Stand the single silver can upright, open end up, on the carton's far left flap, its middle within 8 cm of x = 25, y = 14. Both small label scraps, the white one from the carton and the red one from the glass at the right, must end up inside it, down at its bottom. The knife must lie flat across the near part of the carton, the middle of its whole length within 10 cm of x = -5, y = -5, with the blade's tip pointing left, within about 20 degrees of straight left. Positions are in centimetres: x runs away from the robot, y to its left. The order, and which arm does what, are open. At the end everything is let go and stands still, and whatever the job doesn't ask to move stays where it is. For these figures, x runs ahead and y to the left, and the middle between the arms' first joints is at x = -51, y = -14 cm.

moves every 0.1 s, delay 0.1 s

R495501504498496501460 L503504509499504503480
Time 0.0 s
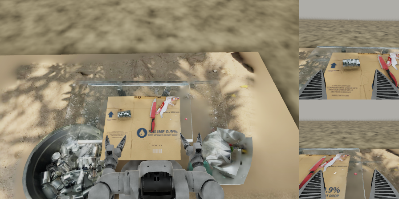C557 R569789364499536593600500501119e553741203 L440791360500538592600498501119e439738199

R490503507495492501460 L505508518497507507480
R483502512494488502460 L509510528496511510491
R479502515493486503485 L511510533496514511500
R486499512496491502493 L507504524499509507500
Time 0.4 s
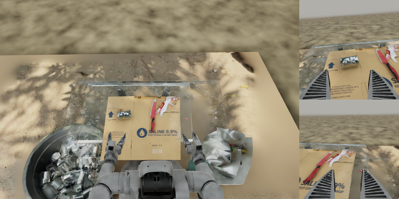C557 R565791366488543589599502513062e558749207 L442796367506544590599507490098e432747206

R485498513496491502500 L507506524498509507500
R481502514493488503500 L508513528495512510500
R477502519492485502500e547553565 L508512534494515511500
R476501521493485502500e551546575 L508510535494515511500
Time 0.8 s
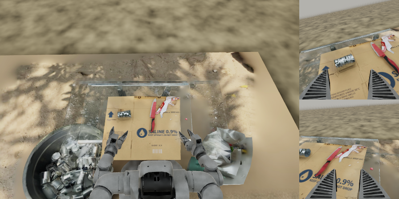C557 R557794371470552580595509529058e571767226 L445801378515552584594519471098e416760226

R476503522492485501500 L508509535493515510500
R477505523491486501500 L508509534493516510500
R477505525490487500500 L505508532493515510500
R476507526490488500500e572482575 L504508530493514510500
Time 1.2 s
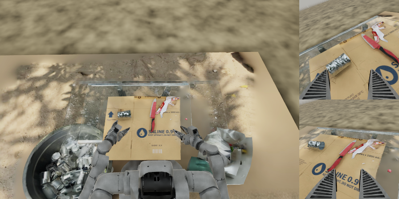C557 R547796377456560567588516544058e587778252 L448806389524562575584525452098e401764249

R486507519492492499500e558478551 L501503521496509507500
R488509523492493497500e543479559 L498501519497507506500
R484511526491494497500 L503506517495509506500
R485507525492495497500 L501504519495509507500
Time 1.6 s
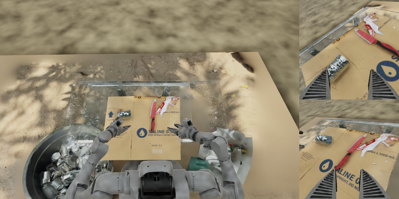C557 R536803383448569550582524552058e604772277 L450810397529571564573528437098e390758271

R487505527493498497500e512483555 L499502520496509508500
R484509528492499497500e508481554 L499503520495509508500
R486507530493500497500 L498501520496508508500
R486506532494503496500 L497498522496508508500
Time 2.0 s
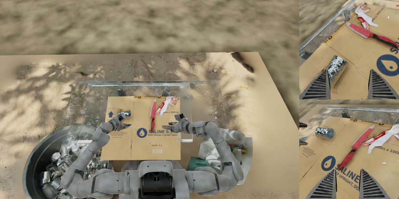C557 R529808389449576539581527552058e606768296 L452813402529578555562529427098e386750286

R481508530492505496500e495481548 L499499521495508509500e497466546
R482505528493506496500e497480542 L497495523497507508500
R489503534495509495500 L494492526497507510500
R484508531493510495500 L497497524495508513500
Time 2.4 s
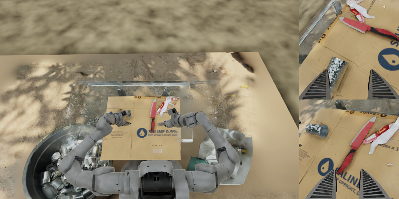C557 R521816398458585532587527542058e603762315 L453818406525587542547527416098e386738305

R485504521495507497500e489487529 L496488524499505509500
R485503520495508497500e493482528 L498484527500504509500
R487507523494512495500 L501499519495506513500
R486508526493514494500 L503494524494506515500
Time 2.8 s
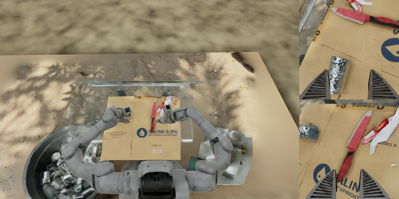C557 R515822402466590526592526530058e598757325 L452820411515593535537527411098e390731319

R488502529495515495500 L502488527496505515500
R494492528499510497500 L504486521499503508500
R493493522499508497500e491472524 L504489517499502508500
R492504513496509496500e488473523 L501498510497502511500e529473528
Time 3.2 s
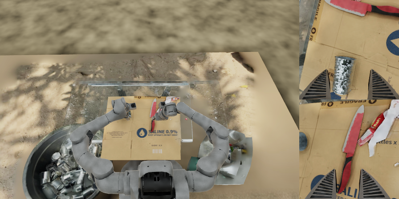C557 R511827408476594523597521513058e594746337 L451819417500596527526526407098e401722336

R490498518498510497500 L504495512497502510500e532470528
R492495514500506499500 L503488516500501505500
R494499508499504499500 L503492511500501504500
R496504505498504498500e490486511 L502500503498501505500
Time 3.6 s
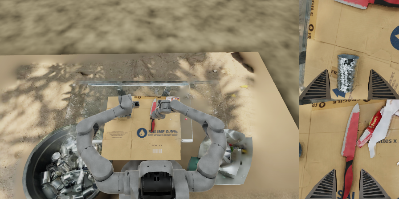C557 R508828411482596521598518502058e589739344 L451819420489597523521525405098e412713345

R496503506498504498500e490484512 L502499505498501505500e521482512
R494497509499504499500 L502498505499501504500e520480511
R494498507499504499500 L502493510500501504500
R496502504498504499500 L502495508500501504500
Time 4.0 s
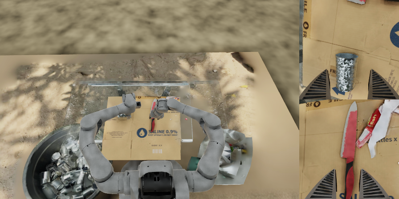C557 R507829413486597520599515497058e585735347 L451820420484597520519523405098e417709348

R497504503498503499500e492485509 L503498504499501504500
R498503502499503499500e494481509 L502499503499501503500
R497493508 L502498503e510491503
R497494505 Le505492502
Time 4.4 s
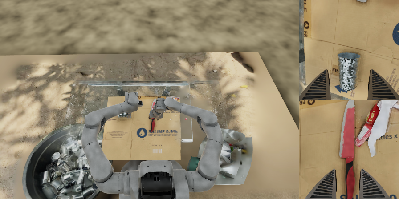C557 R506831414488598518599513492058e583732349 L452820422479596519517522404098e423707351

R498499500 L501497503
hold
hold
hold
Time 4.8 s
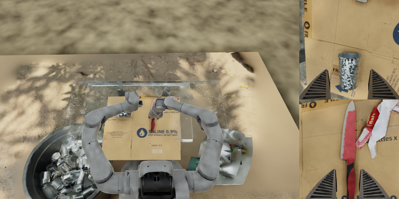C557 R506831414488598518599514492058e582731350 L452819422479596519517523404098e423705351

hold
R500508501500500500483 L498512502
R500515502500500500483 L496524504
R501519502500500499492 L495529504
R501518500e495495503 L495525503499501500500
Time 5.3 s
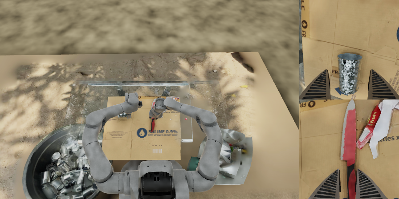C557 R505834415488598518599514491040e581732350 L451826423479596519517523404098e424708351

R501515499e496491504 L496520503e507507502
R499502506 L497512503e506503502
R499502504 L498508503
R500506501 L498508504
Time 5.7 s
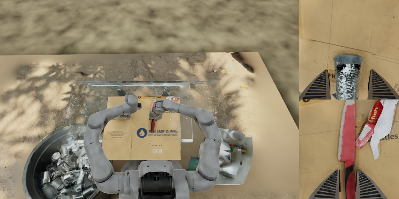C557 R505839415488598518599513492040e580731350 L449832424480596519516522404098e426711352

R501507500 L498509502
R501506500e498494502 L499507502
R502506500e498492503 L499506502
R499500504 L499506502
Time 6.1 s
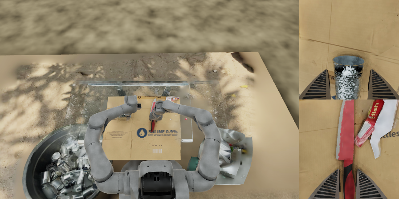C557 R506842414488598518599513492040e579730351 L449835425480596518516522404098e426713352

R499501503 L499506502
R500503501 L499505503
R501503500 L499504503
R501503499 L499502502
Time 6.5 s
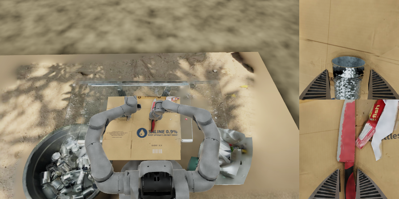C557 R505842415488598518599514492040e579729351 L448837425480596518516522404098e427714352

R501502499
hold
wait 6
R500500501500500500460 L500500500500500501465
R500500500500500500460 L500500500500500501465
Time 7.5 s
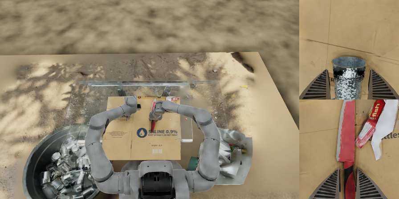C557 R506842415488598518599513492031e579730351 L448837426480596519516522404090e427715352

R500500500500500500480 L500500499500500500482
R500500500500500500480 L499500499500499500493
R500500500500500500480 L499500500500499500493
L500500500500500500493
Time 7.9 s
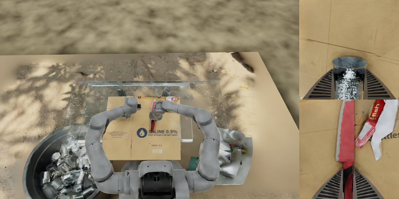C557 R506842415488598518599513492021e579730351 L448837426479596519516522404071e427715352

hold
hold
hold
hold
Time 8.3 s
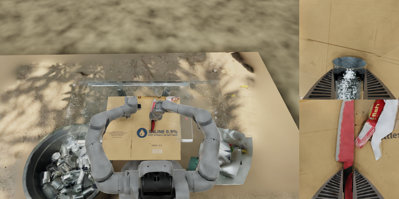C557 R506842415488598518599513492021e579729351 L448837426479596519516522404071e427714352

R499486499500499500490 L500489499
R499472499500498500490 L500477498
R497473497500492500490 L498466497502499499490
R496482495500486500490 L497462497504498497490
R497491496500488500490 L497473498503498497490
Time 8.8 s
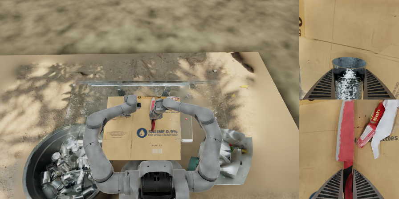C557 R504835413487598517599513503021e580725352 L449826424481596521516524404071e421710350

R499495497500488500490 L495481499507498496490
R498498495500484500490 L495484497511498493490
R497498492500481500490 L491491492511497492490
R496498492500481500490 L489497490510497493490
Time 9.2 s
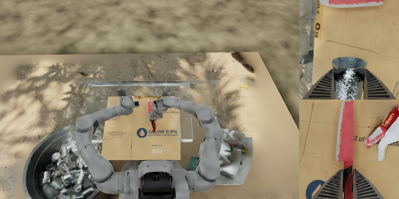C557 R504834410483598513596513524021e580723353 L448818425489593535521536409071e408710343

R496498492500481500490 L490501489510497493490
R497499492500482500490 L490502489510497492490
R497499492500482500490 L489505488509497492490
R497498492500481500490 L491506487509497493490
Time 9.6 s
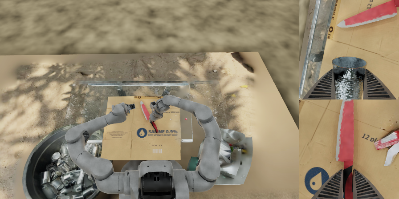C557 R503834407480598509587514548021e577721354 L446815424498587550529548418071e394718330

R497498491500481500490 L493506487510497493490
R497498491500482500490 L494507487510498492490
R496499491500482500490 L493509486509498492490e479509460
R496498492500482499490 L493509486509498493490e482503463
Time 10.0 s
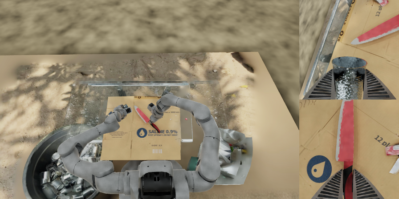C557 R502835403478598504573514567021e575720354 L445813423504578563537557427071e386725316

R496498492500482499490 L492503490510498493490
R496498492500482500490e493497502 L493504489510498492490
R496498492500481500490e495498501 L494505489510498492490
R494498490499481500490 L494504489510498492490
